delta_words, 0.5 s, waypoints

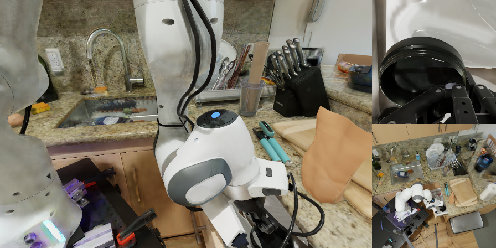R 183 449 299, 39 92 6, -39 11 92, 8. Camera 515, 0 46 89, 100 1 0

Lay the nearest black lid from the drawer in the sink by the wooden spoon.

R left 70 up 70 away 20 tipaway 0 close 8
